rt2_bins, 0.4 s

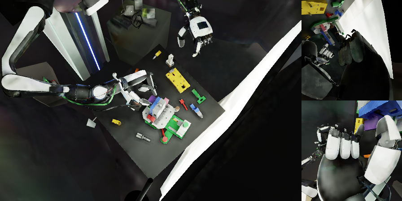R 464 -46 153, 47 8 -88, 14 -99 -2, 30, tips 37 102 70, 39 46 75, 22 74 5, 36 74 -9, 47 74 -25. L 419 240 146, 8 -88 -46, 98 -2 21, 59, tips 43 -115 77, 41 -30 81, 28 -73 16, 41 -70 3, 56 -67 -11. Camera 691 -271 1244, -19 19 -96, 70 71 0

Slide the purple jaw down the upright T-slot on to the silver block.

0 131 122 128 125 127 122 255 128 128 128 128 128 128 128 128 128 128 128 128 128 128 128 128 128 128 128 128 128 88 128 128 128 128 128 128 128 128 128 128 128 128 128 128 128
